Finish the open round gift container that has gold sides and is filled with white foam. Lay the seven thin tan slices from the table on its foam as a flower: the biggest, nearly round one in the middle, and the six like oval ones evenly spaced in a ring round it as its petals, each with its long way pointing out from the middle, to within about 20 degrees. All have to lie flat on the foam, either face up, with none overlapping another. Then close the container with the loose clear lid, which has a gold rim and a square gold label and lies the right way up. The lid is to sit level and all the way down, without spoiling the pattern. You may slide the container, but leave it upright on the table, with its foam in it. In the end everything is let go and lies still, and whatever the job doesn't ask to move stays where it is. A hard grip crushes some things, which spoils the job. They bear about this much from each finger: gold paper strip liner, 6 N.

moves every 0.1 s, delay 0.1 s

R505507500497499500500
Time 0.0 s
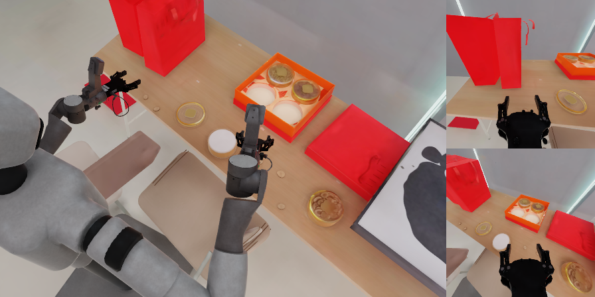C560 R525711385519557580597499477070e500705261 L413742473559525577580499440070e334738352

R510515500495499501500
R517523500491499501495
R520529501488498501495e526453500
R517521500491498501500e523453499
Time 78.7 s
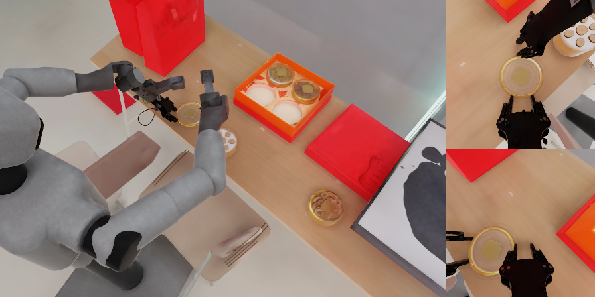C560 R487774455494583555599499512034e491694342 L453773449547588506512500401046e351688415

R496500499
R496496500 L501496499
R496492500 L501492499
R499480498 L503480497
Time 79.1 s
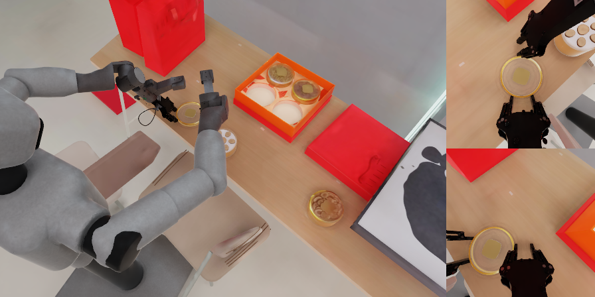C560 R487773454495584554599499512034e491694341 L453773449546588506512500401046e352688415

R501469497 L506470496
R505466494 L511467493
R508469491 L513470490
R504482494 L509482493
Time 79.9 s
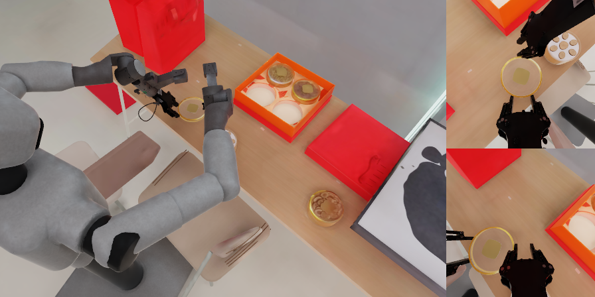C560 R490761451494584555599499511033e499690336 L456761446547588506512500401046e351684416

R497498501
R497498501
R497498501
R497499500
R498500500
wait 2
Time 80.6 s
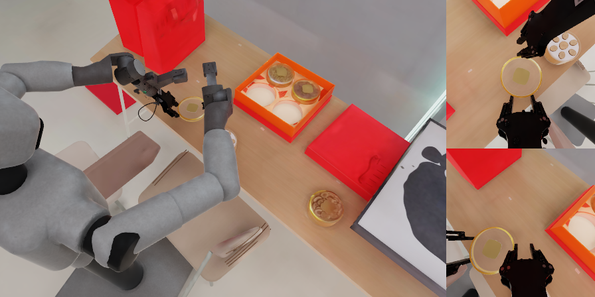C560 R490761451494584555599499512033e499689336 L456761446547588506512500401046e351684416

hold
R503499495 L505499495
R507498490 L510497490
R515497482 L518497481
R520498475 L523497474
R524500470 L526498470
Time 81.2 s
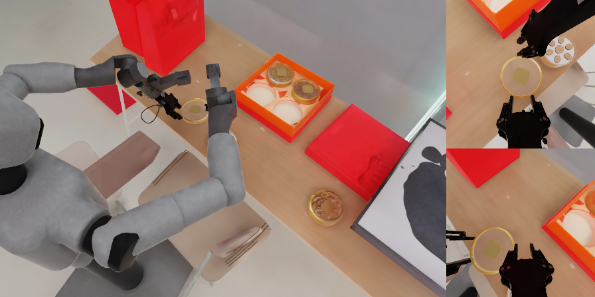C560 R494759446494583555599499512032e503689331 L461759441546588506513500401046e354685415

R524502469 L527500469
R521503474 L524501473e520501495
R520504474 L523501473e521499495
R521504472 L524500474
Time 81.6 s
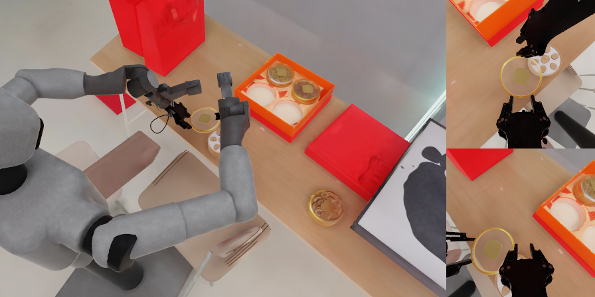C560 R504758436494583555599500511032e509687321 L470759430547588506513500401046e361688413

R521504473 L523499475
R519505475 L521501476
R516504478 L519501479
R513504481 L517501481e517495495
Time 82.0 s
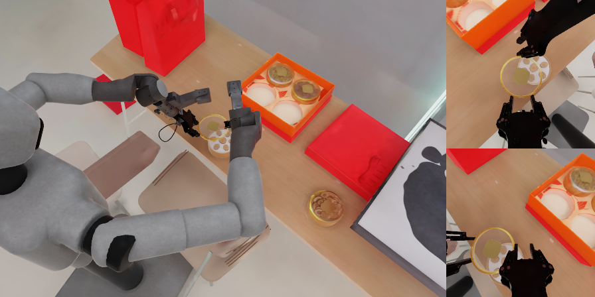C560 R512758427494583555599500511032e513686312 L478759421547588506512500401046e368689410

R509504486 L512501486e513491497
R507504489 L509500492
R506505489 L509501493
R505506490 L508502493
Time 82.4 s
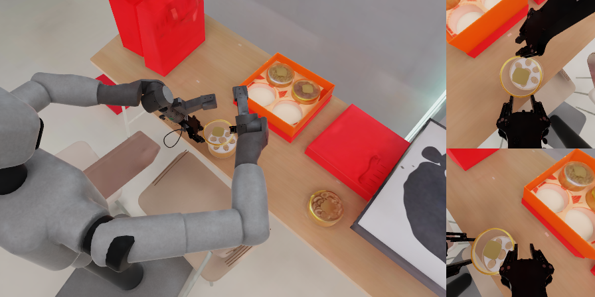C560 R516758422494583555599500511032e515685308 L482760416547588506512500401046e373688409

R504506491e500505494 L507502493
R503505492 L506502494e508492499
R502504494 L505501496e507490500
R501505495 L504501499
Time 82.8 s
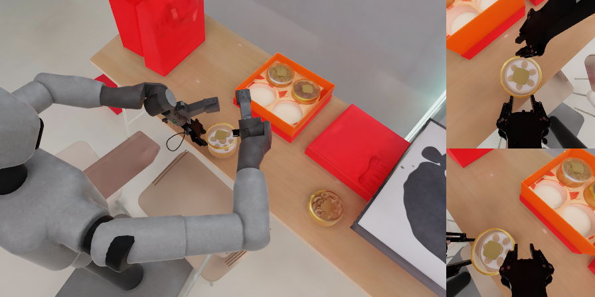C560 R519759419494583555599499511032e515685305 L485761413547588505512499401046e375687408

R502505494 L505502498
R502505494 L505502497
R500505496 L503501498
R498504498 Le503496500
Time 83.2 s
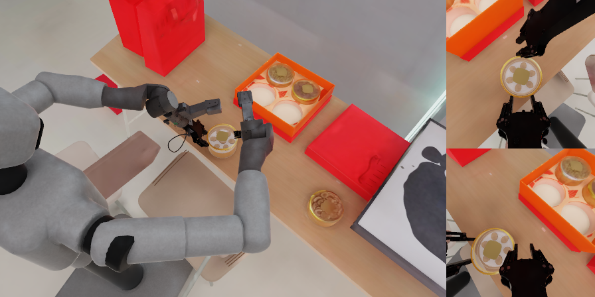C560 R520760418494583555599499511032e516685304 L486761412547588506512500401046e377686408

R498504498 Le503495500
R498503498
R498503498
R498503498
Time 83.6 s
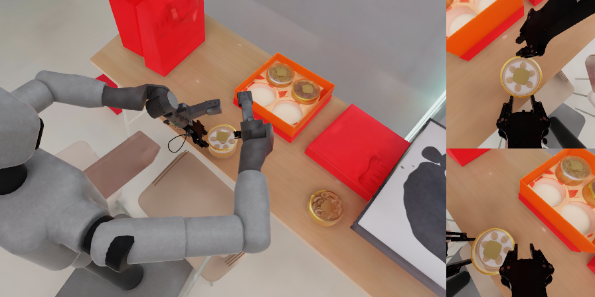C560 R520760418494583555599499511032e516685304 L486761412547588506512500401046e377685408

R498503498
R498503498
R498503498
R498503498
R498503498
R498503498
R498503498
R496503498 L499503501
R495502499 L497507501
R495504499 L498509501
R496507499 L499509501
R499506500 L502506502
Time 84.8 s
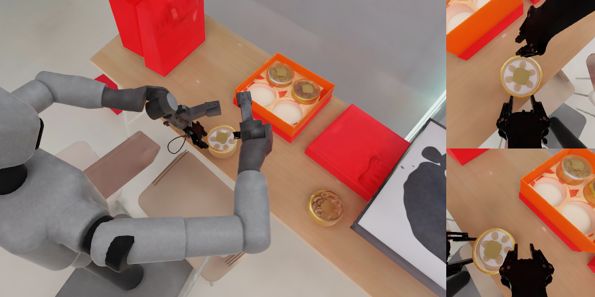C560 R519761418494583555599499511032e516686304 L485763412547588505512500401046e377686408

R502505500 L505503502
R502508499 L504503501
R500510499 L502504501
R498509499 L501504501
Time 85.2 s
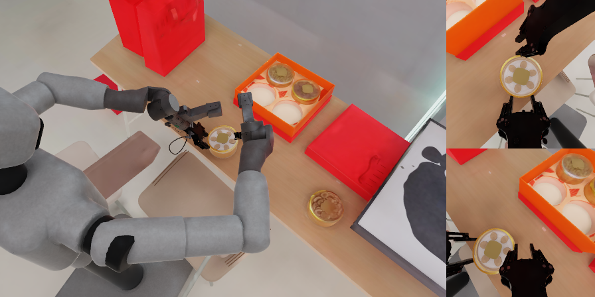C560 R520762418494583555599499511032e515686304 L486765412547588506512500401047e378686407

R498509498 L500503501e503495500
R498510499 L500503501e503495500
R498511499 L500502502
R499510498 L501502501
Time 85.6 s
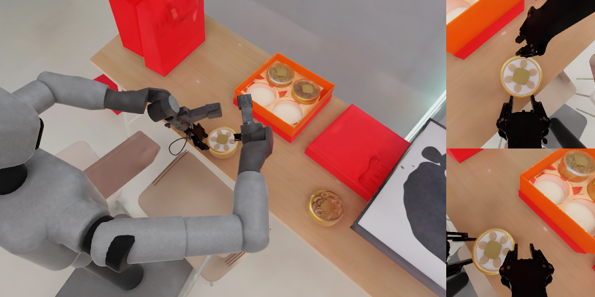C560 R520764418494583555599500512032e515687305 L486766412546588506512500401047e378686407

R499508498 L502503501
R499507498 L501503501
R498505498 L500502501
R497505498 L500502501
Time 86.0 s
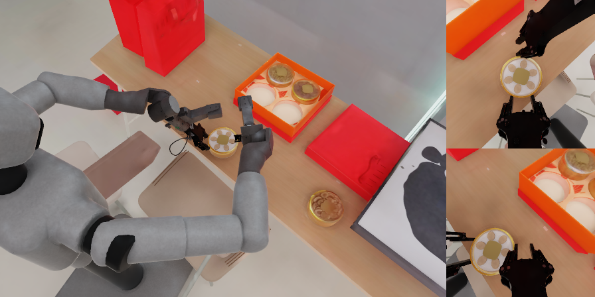C560 R520766418494583555599499511032e515687305 L486766412547588506512500401047e378686407

R497504498 L500502501
R497504498 L500502501
R497504499 L500502501
R497504499 L500502501
R497504498 L500502501
R497504498
R497504498 L500502501
R497504498
R497504498
R497504498
R500503499499499500492 L497501500500499500510
R502503499499499500492 L495501500500499500510
R508502500499500500495 L492501500500500500506
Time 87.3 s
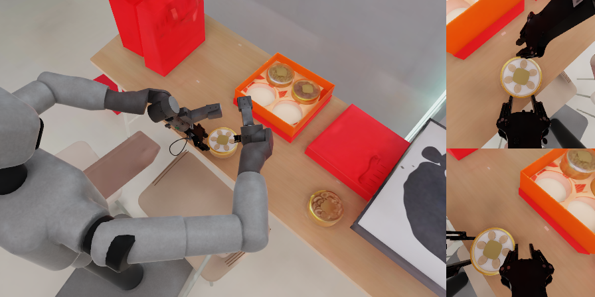C560 R519766418493583555599500512027e515688306 L486766412547588506512500401052e378686407

R515499501 L489501500
R521491500 L483494500
R524483500 L479487500
R527468497500502497500 L472472497
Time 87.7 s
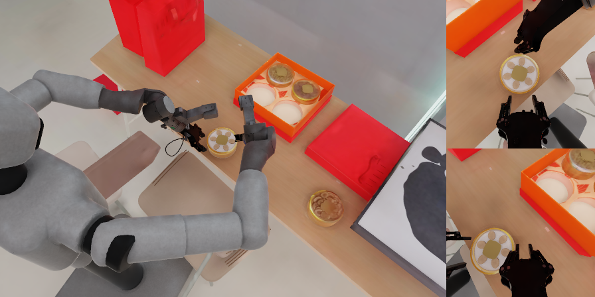C560 R520765419490584554599502514024e515686306 L483764410548588505512500401056e373685410

R528457494500502497500 L466461494
R524452493501502497500 L464457490
R520453491501502498500 L463459488
R515472494 L476477492e480483508
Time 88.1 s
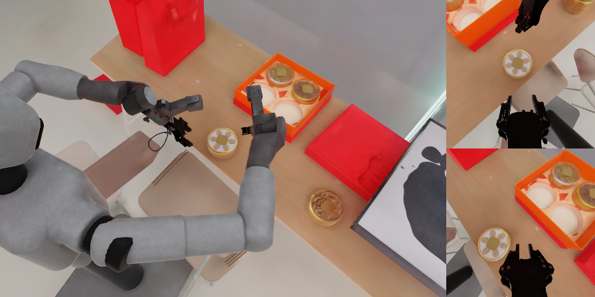C560 R526750416491584554599502514024e517681304 L470749407547588506513499401056e362681415

R513488498501502497500 L490493499e494488503
R509499498 L495503503
R510500498 L496504503
R511500498 L496504503
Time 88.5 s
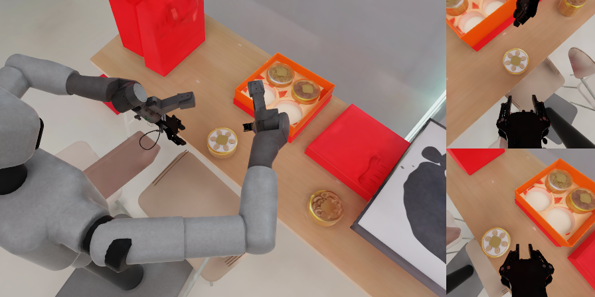C560 R527745416491583554599501514024e518678302 L467744405548588506512500401056e358677416

R511500498 L496504503
R508500498 L497503503
R505500499 L498502502
R503500500
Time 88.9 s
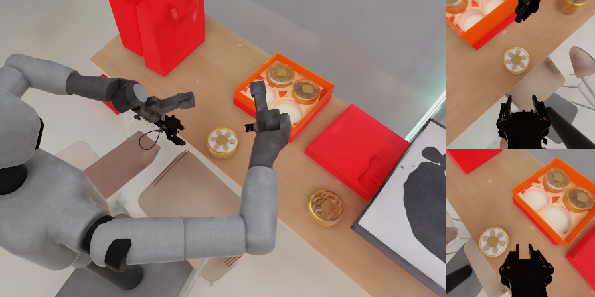C560 R529745415493584554599500512024e518678301 L466745405547588506512500401056e358677416

R501499500
hold
hold
hold
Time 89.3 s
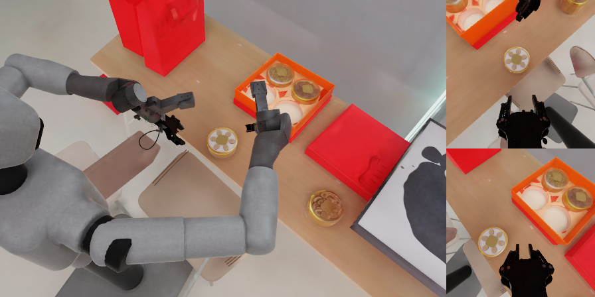C560 R529745415494584554599500512024e518678301 L466745406547588506512500401056e357677416

hold
hold
hold
hold
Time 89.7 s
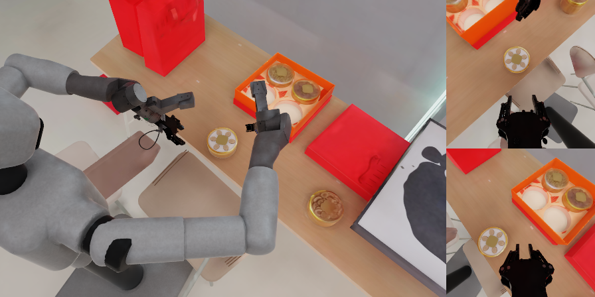C560 R529745415494584554599500512024e518678301 L466745406547588506512500401056e357677416

hold
hold
hold
hold
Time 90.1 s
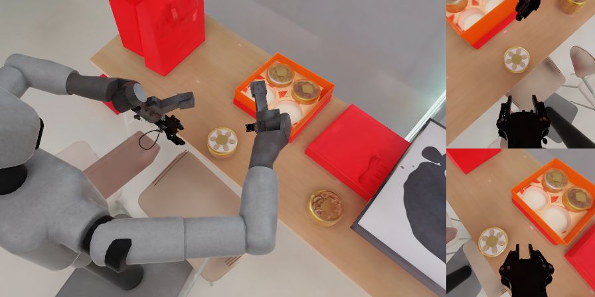C560 R529745415494584554599500512024e518678301 L466745406547588506512500401056e357677416

hold
hold
hold
hold
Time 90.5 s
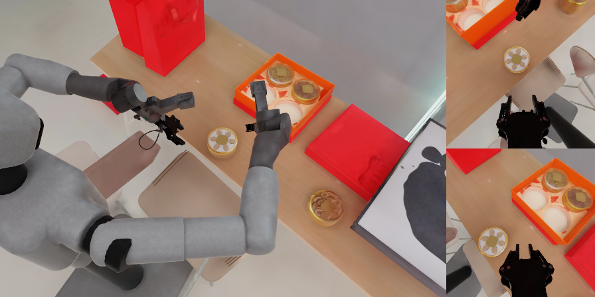C560 R529745415494584554599500512024e518678301 L466745406547588506512500401056e357677416

done
